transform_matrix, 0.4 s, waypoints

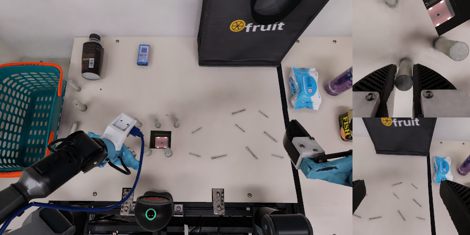R 199 -282 332, 77 2 -64, 4 -100 2, 96. L 195 141 48, 15 -8 -99, -50 -86 -1, 19. Camera 107 -24 691, 29 1 -96, 1 -100 -1
right matrix: 0.636 0.040 0.770 0.199 0.043 -0.999 0.017 -0.282 0.770 0.022 -0.637 0.332; gripper: 0.096
left matrix: 0.851 -0.503 0.152 0.195 -0.496 -0.865 -0.081 0.141 0.172 -0.007 -0.985 0.048; gripper: 0.019

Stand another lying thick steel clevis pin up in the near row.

right matrix: 0.636 0.040 0.771 0.199 0.043 -0.999 0.016 -0.282 0.771 0.023 -0.637 0.332
left matrix: 0.954 -0.264 0.142 0.194 -0.260 -0.964 -0.049 0.142 0.150 0.009 -0.989 0.071; gripper: 0.000
